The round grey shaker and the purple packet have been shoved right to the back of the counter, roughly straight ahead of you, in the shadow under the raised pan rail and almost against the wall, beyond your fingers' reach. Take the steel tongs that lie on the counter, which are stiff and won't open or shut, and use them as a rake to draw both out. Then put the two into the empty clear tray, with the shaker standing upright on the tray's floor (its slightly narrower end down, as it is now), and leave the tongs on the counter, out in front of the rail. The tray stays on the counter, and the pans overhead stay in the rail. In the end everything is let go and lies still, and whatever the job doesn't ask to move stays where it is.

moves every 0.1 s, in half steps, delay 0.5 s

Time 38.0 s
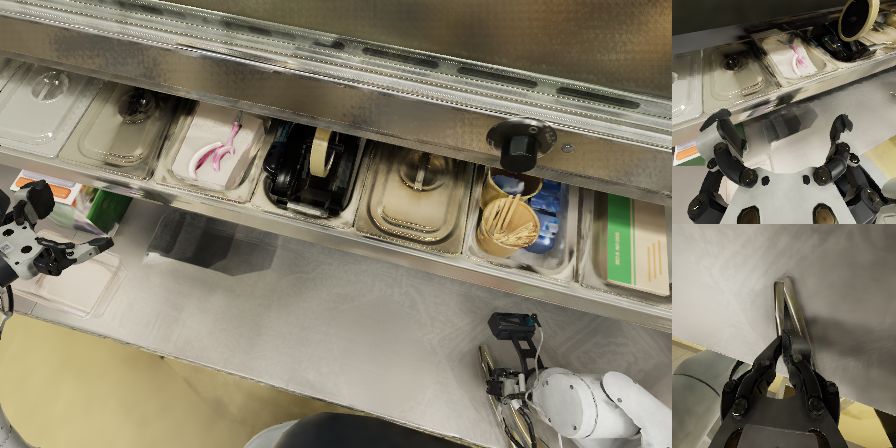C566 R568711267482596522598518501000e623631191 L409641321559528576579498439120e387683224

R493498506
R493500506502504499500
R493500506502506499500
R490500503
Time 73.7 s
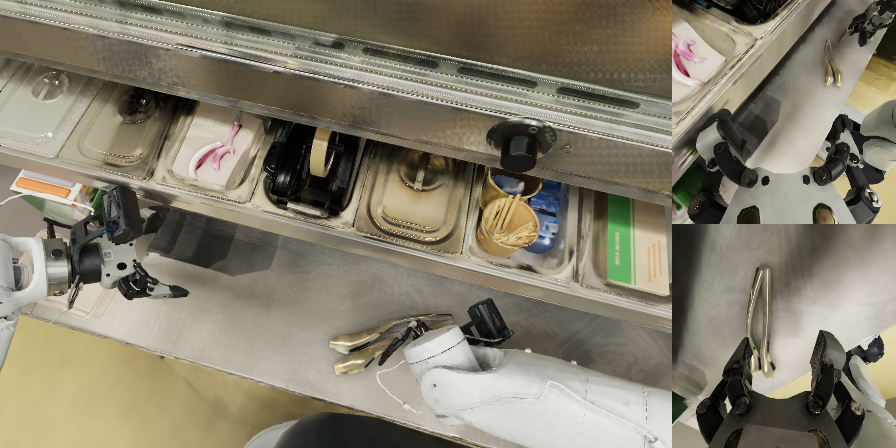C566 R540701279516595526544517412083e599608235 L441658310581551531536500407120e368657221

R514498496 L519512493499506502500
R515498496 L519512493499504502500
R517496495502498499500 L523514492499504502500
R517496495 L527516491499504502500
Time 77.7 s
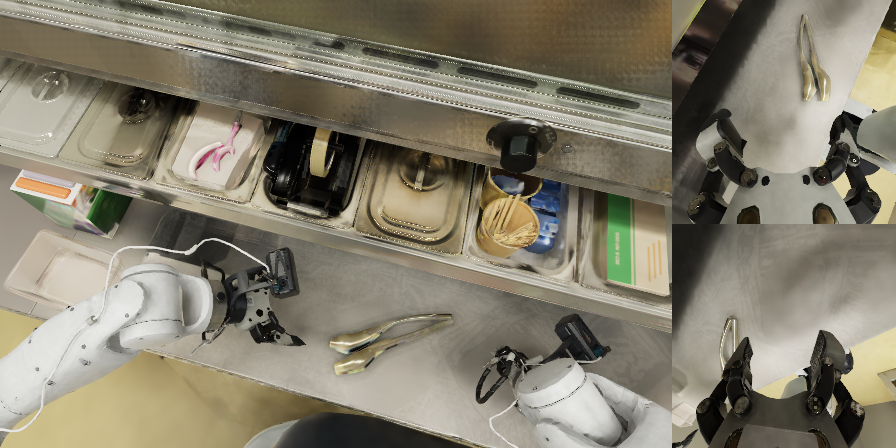C566 R574697270514595529555517418083e612598201 L484686297574565517522500403120e371654242

R523496494500498500500 L527512491501500502500
R521496494e483474484 L527514491
R516496498e472462497 L519506493
R524494498 L519506493
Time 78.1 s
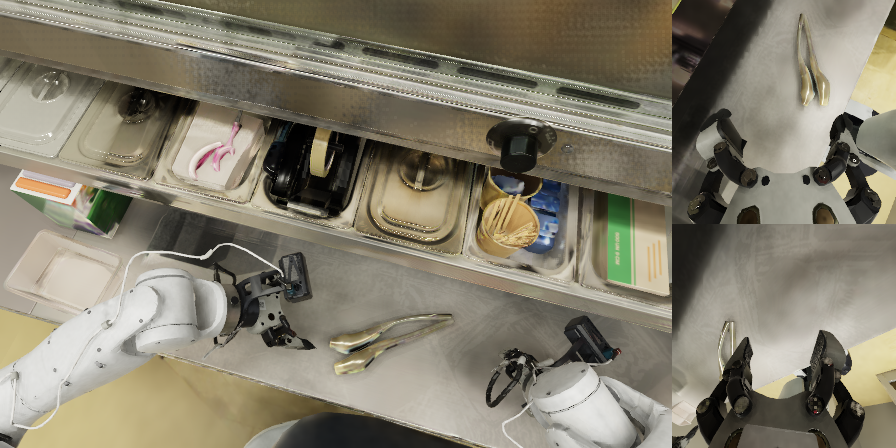C566 R577697269514594530556517419083e611595198 L488688295573566517523499403120e374660245

R524496496499498498500 L523510494499498502500
R524496496e484480488 L527512491
R524496496500498500500e480474489 L527510491
R528494495 L525512493
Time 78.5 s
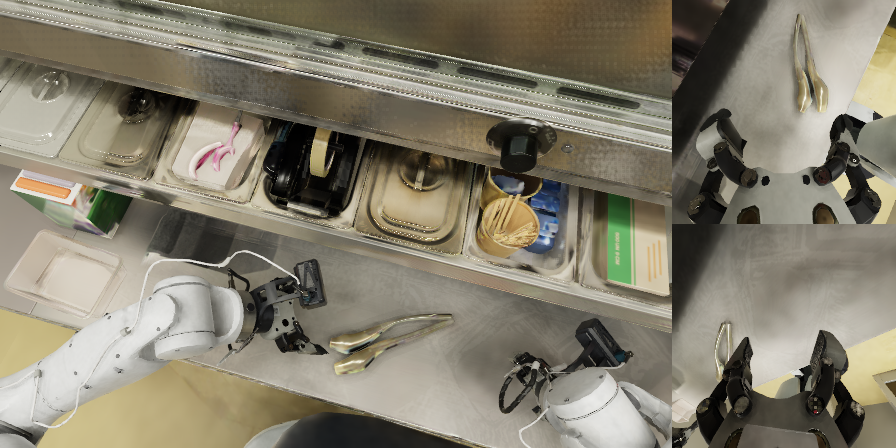C566 R581696268513595530557518420083e609591195 L493691294573566517523500403120e378665246

R526494495 L527512491500498500500
R524494496502498499500 L527512493
R524496496e486484487 L528512488498498501500
R524496496e485482491 L527512491
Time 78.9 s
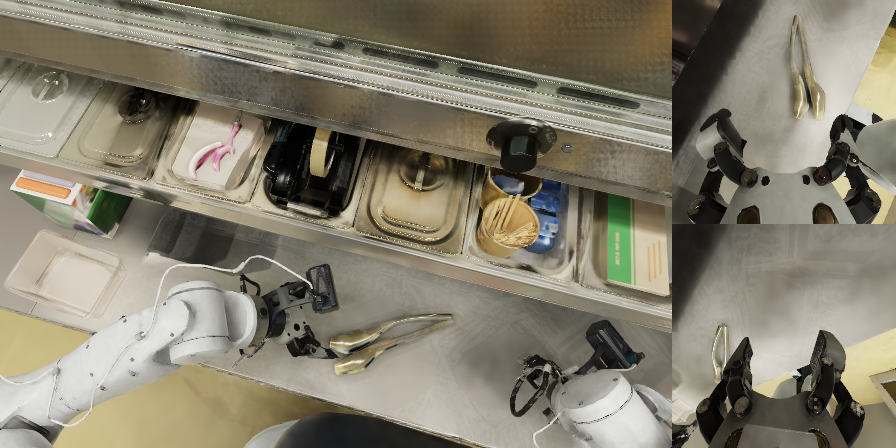C566 R584696267513595530559517421083e607587193 L497693292572567517523499403120e382669248

R530496494 L527510491501498502500
R526496495500498500500 L527510493
R524494496 L527510491498498501500
R522494498 L523510494
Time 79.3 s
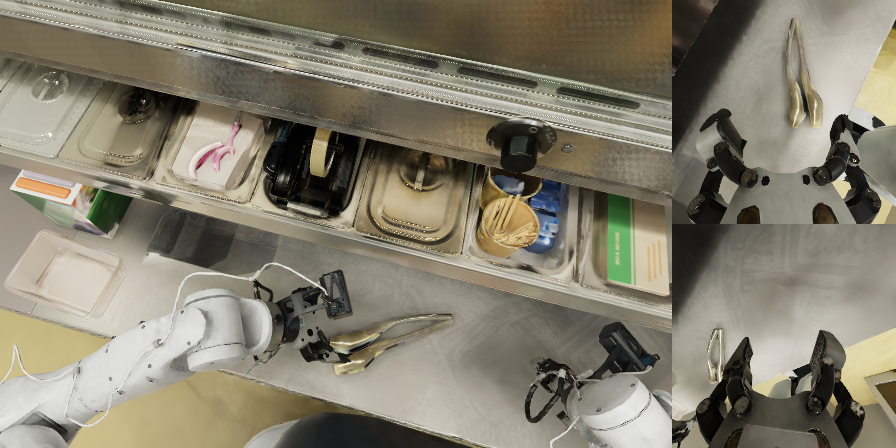C566 R589695265513594530560517422083e605586190 L502695291572567518525500403120e387673249

R520496499 L521508494
R518496497502498499500 L519508495
R516496498 L517508493501498502500
R512498499 L514506496
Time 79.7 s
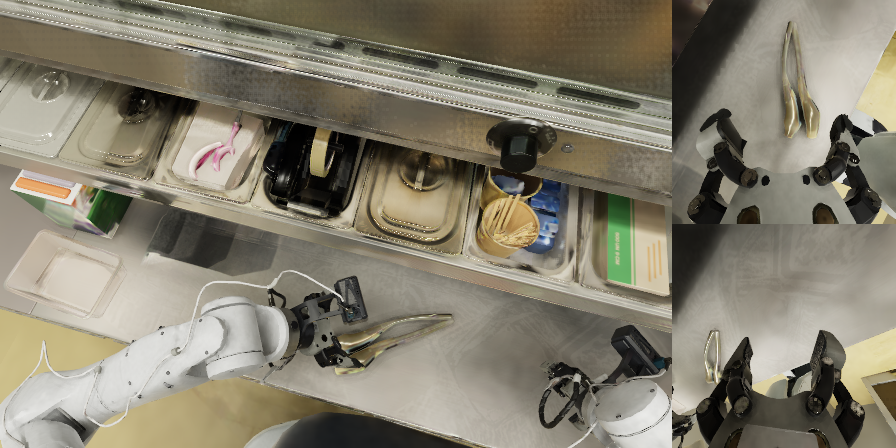C566 R593695264512595530561516423083e604584188 L508697289571568519526500404120e392677251

R512498499 L513504494
R510498497 L512506497
R512496499 L512506497
R510496499 L510506497500498500500
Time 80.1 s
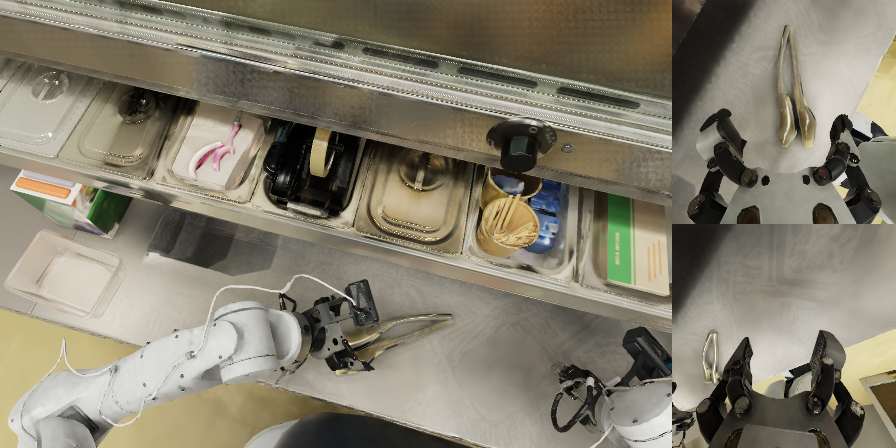C566 R597694263512594531562517424083e603583186 L512699288570569520527499404120e396680252

R510496499500498500500 L510506497
R510498499 L509506496
R510498499 L508504498
R508496500 L506504498
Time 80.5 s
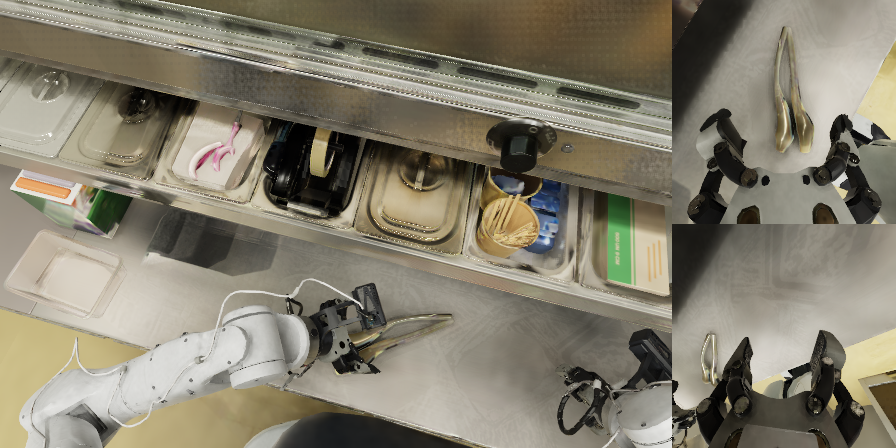C566 R599694263512594531562517424083e603583185 L514700287570569520528500404120e398681252

R508496500 L508504498498498501500
R510496499 L508504498
R510498499 L508502500
R508496500 L506504500
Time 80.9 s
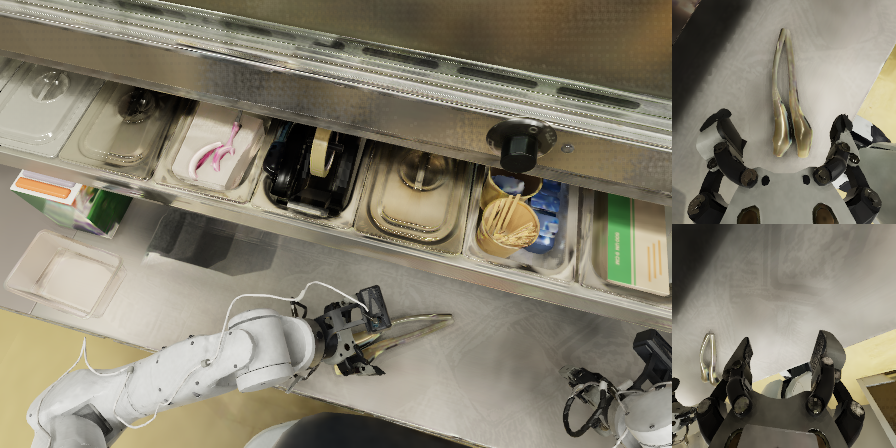C566 R600694262511595531563517424083e603583184 L516701287570569520528500404120e400682252

R508496500 L506504498
R508496500 L506504498
R510498499 L508504498
R510498499 L508504498501498502500
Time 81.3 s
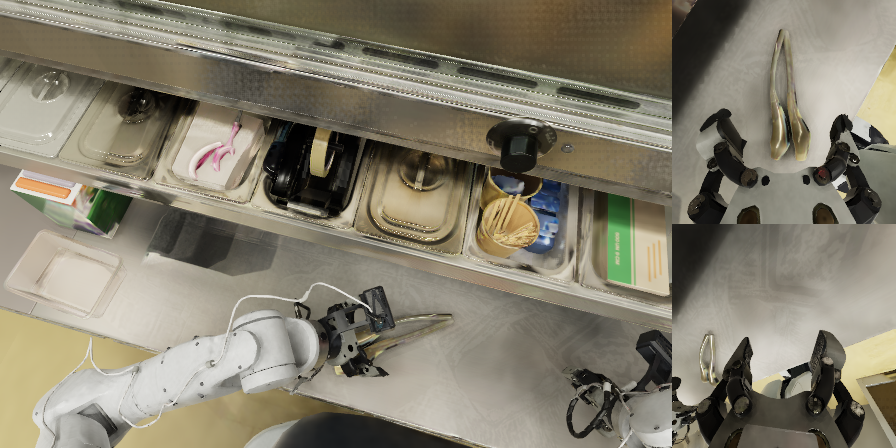C566 R601694262511595531563517424083e603583183 L517701286570569520529499404120e401683252

R508496500 L506502498
R504496501 Le498494509
R504498501 Le496494507
R504498501
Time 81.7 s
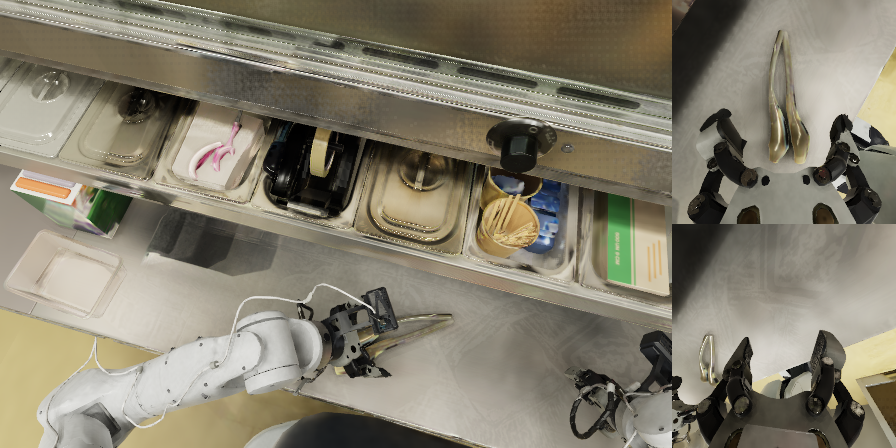C566 R602694262511595531563517424083e603583183 L518702286569569520529499404120e403683253

R502498501
hold
hold
hold
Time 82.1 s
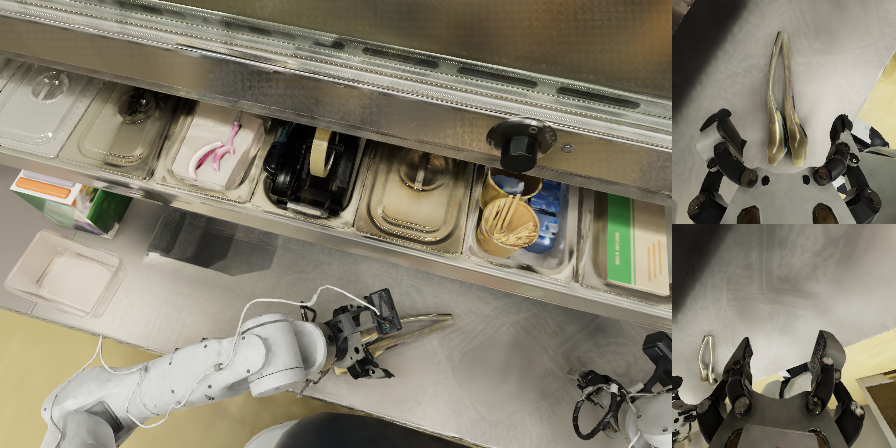C566 R603694261511595531563517424083e603583183 L519702286569569521530499405120e404684253

L500514500500500500473
L500526500500498500473
L498544499500498500483
L497552497
L495546497
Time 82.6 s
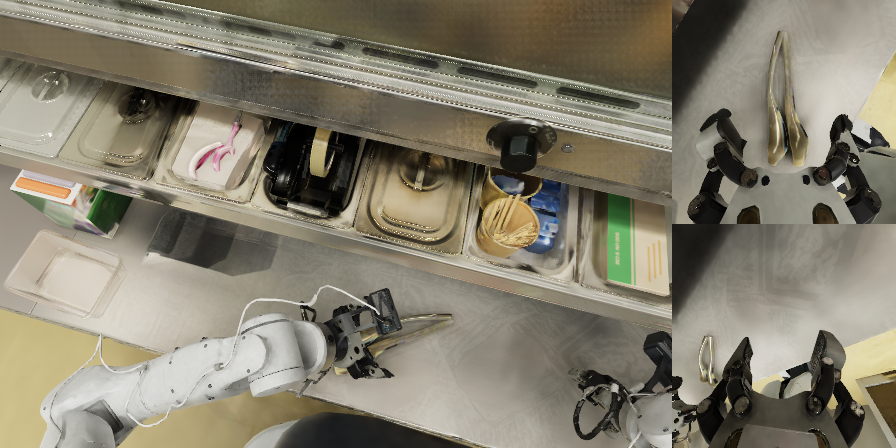C566 R603694261512594531563517424083e603583183 L519702286569569521530499405120e403683253

L497534497
L498516499501500502460
L498508499501500502460
L499502498500500500460
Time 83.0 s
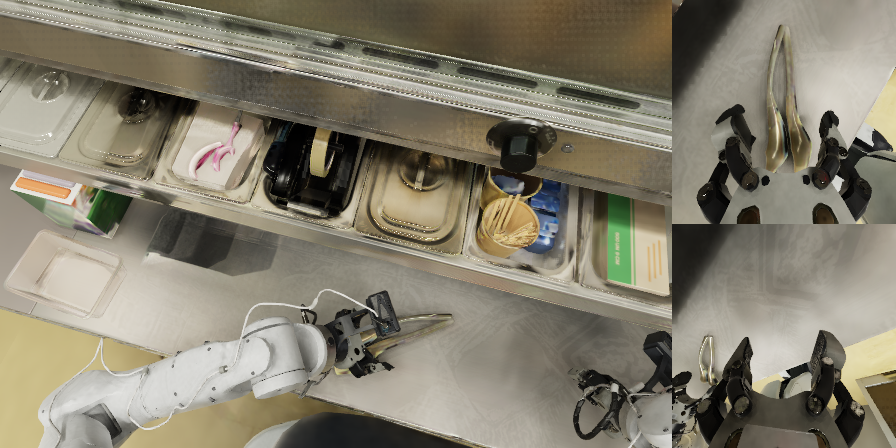C566 R603694262512594531563517424083e602583183 L520707286569569522531500405094e402684252

L499504498498500501460
L499504498498500501460
L499504498498500501460
L499492498
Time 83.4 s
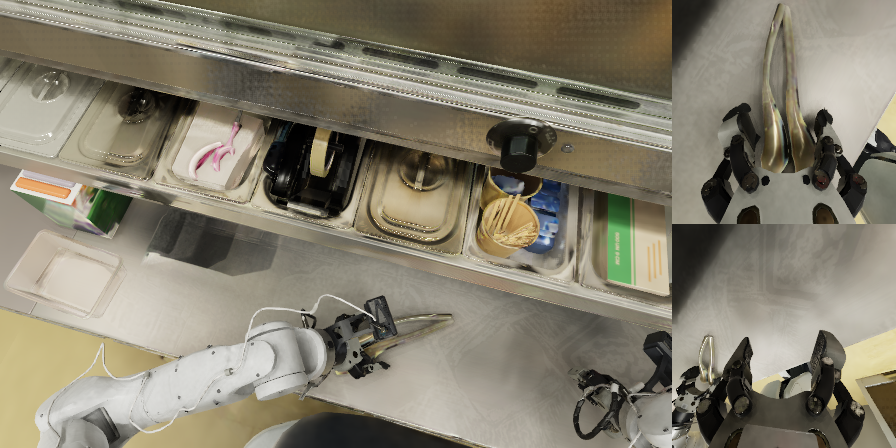C566 R603694262512594531563517424083e602583183 L519713286569569522531500405075e401684250

L499480498
L499466502507504502490
L502452508513506503490
L499454511518510506490
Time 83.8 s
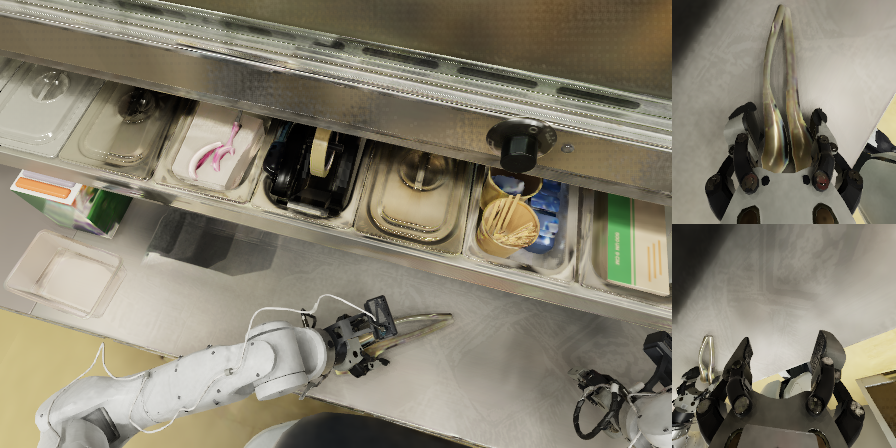C566 R603694262512594531563517424083e602583183 L519713286569569522531500405069e401684250

L499460513523514508490
L497464511525516510490
L499464511525516510490
L500476506514510505490
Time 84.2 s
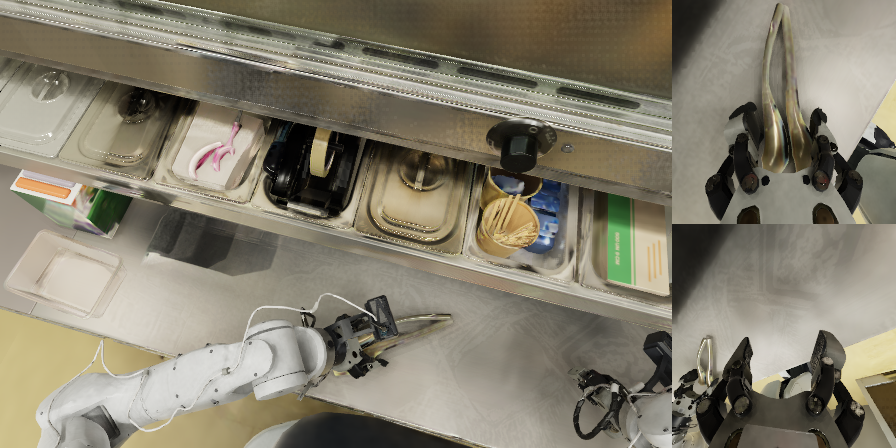C566 R603694262512594531563517424083e602583183 L518710286567571522530501405068e402684252

L503488503504504501490
L502494501
L502494501
L504494499
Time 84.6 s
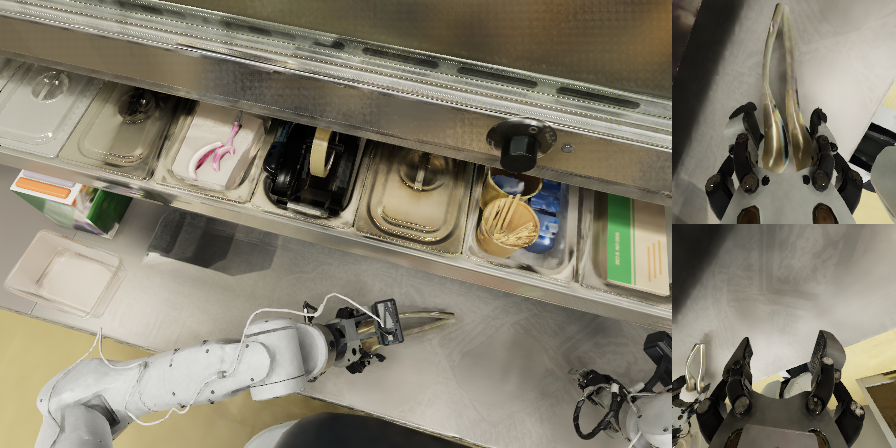C566 R603694262512594531563517424083e602583183 L518703288564572526520517404068e402681256

L502494499
L502496499
hold
hold
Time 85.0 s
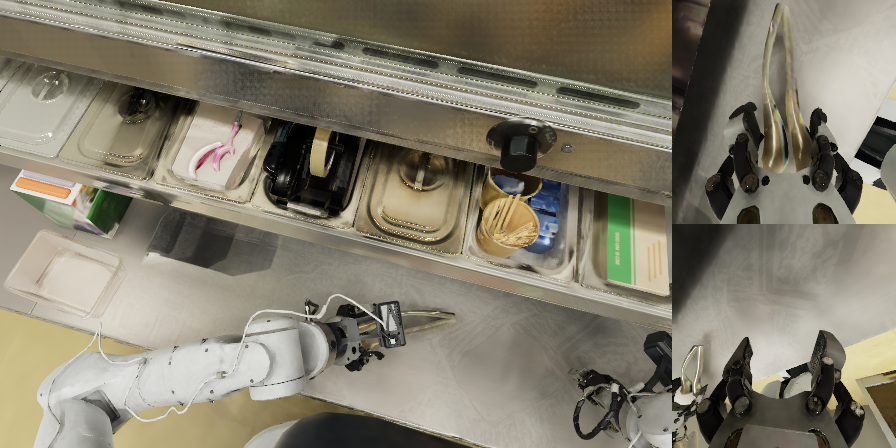C566 R603694262512594531563517424083e602583183 L517701288564572527517521404068e403680258

hold
L498498507509504502490
L495498512517508502490
L489500513524512506490
L486502516529516509490
L486500516533518508490
L484500519534518510490
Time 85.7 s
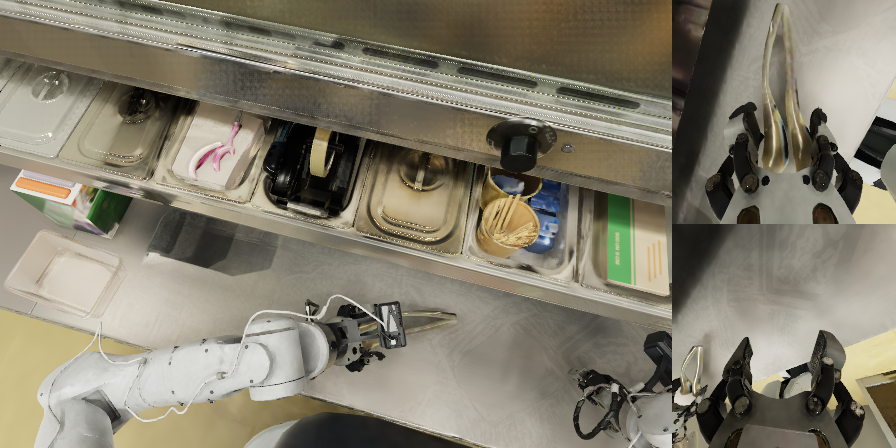C566 R603694262512594531563517424083e602583183 L518701288564572528516523404068e403679258

L486502516532518510490
L486500518531518508490
L483502521533516508490
L480502528533516506490
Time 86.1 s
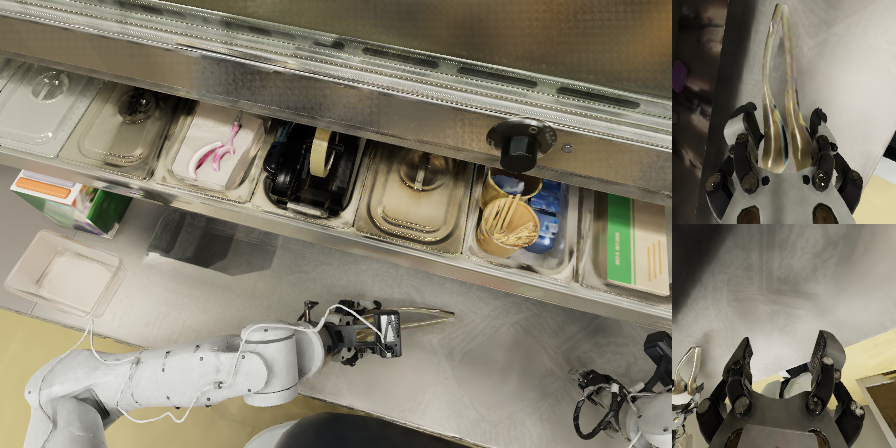C566 R603694262512594531563517424083e602583183 L516700292565568535506541409068e399677259

L480506532532514504490
L476508543536512503490
L474510544536510503490
L473510546533510502490
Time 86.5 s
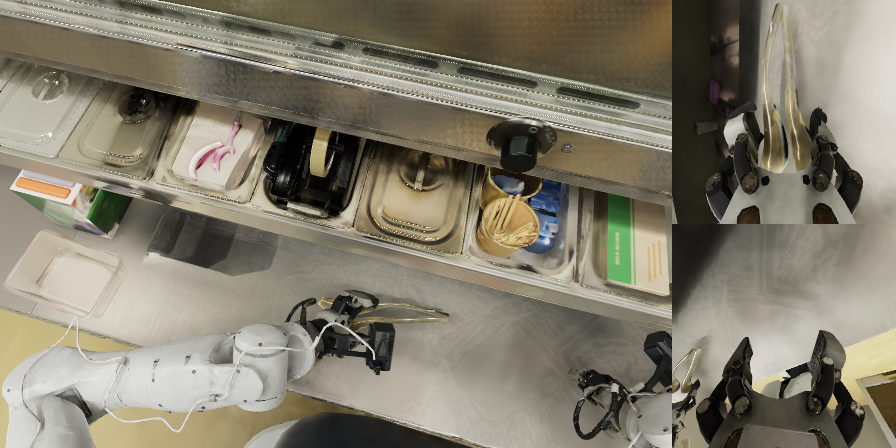C566 R603694262512594531563517424083e602583183 L513699296566562543491563422068e394672259

L473510546533510500490
L470510551535508501490
L472512549535510501490
L473510548535510501490
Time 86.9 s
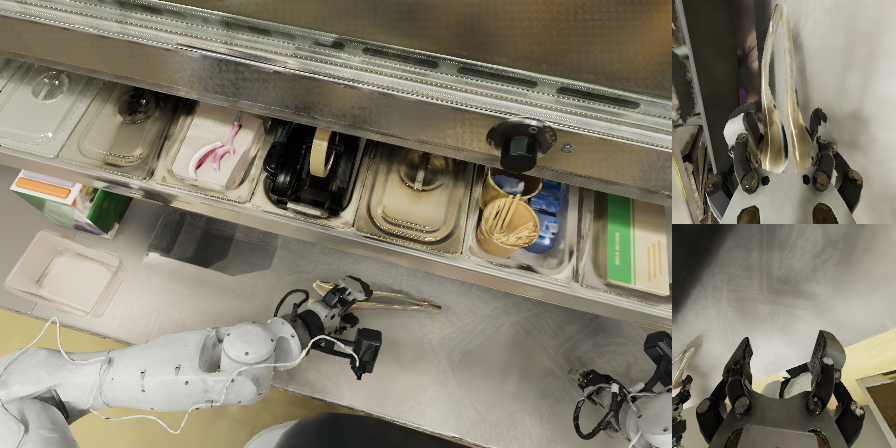C566 R603694262512594531563517424083e602583183 L510699303570550550483581443068e387667258

L469510554532504502490e494500491
L468508558527502501490e498504492
L465508565518494499490
L463506570512488499490
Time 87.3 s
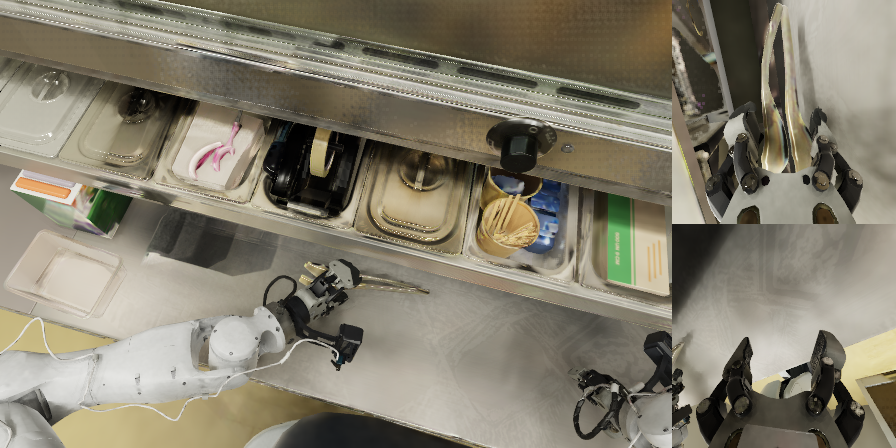C566 R603694262512594531563517424083e602583183 L506699312575535556480593469068e383662256

L474502550508490500490
L474500552504486501490
L471500562502482499490
L469500562500482500490
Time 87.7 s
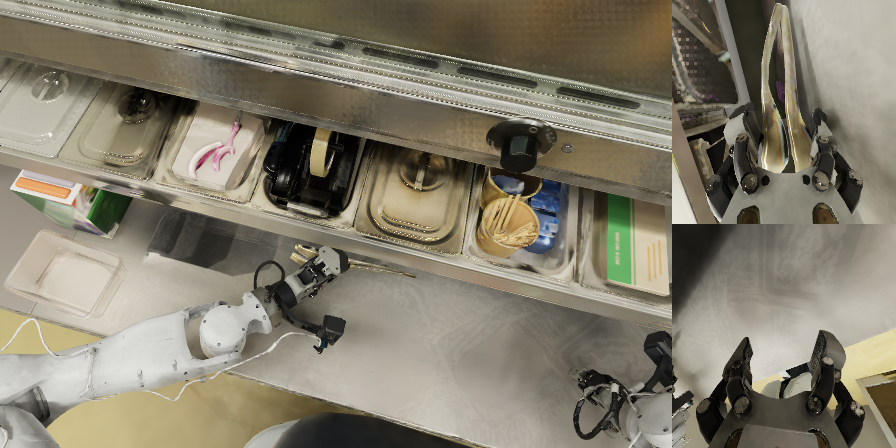C566 R603694262512594531563517424083e602583183 L500700323577523559478597490068e382662255

L467500563500480500490
L466500567502478499490
L469500562502482499490
L468502560500482500490
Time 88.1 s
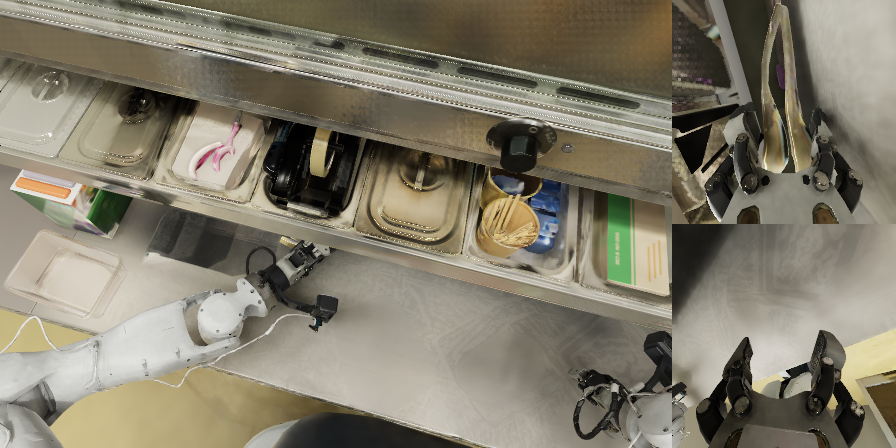C566 R603694262512594531563517424083e602583183 L495701334572521566479597493068e383663256

L464500567500478500490
L467500563500480500490
L471500563502480499490
L473500569502476499490
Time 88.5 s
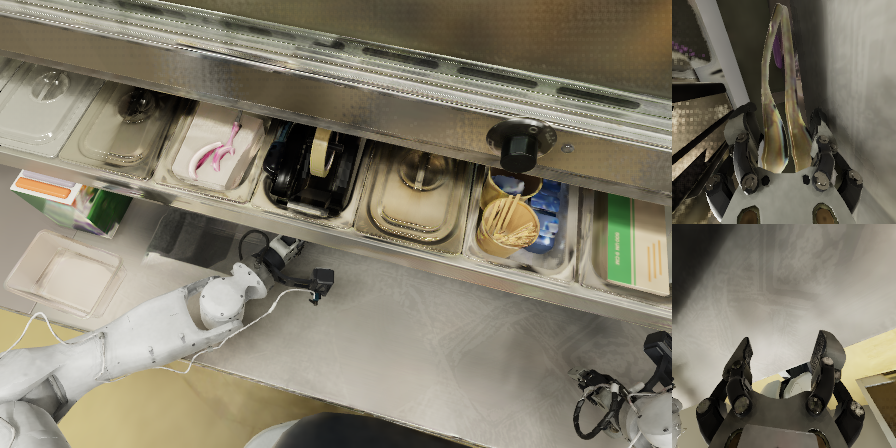C566 R603694262512594531563517424083e602583183 L488702346562521575479597490068e385665257

L479500555500482500490
L496498555499478498490
L505500565499470498490e568536521
L524498560501470498490e583538526
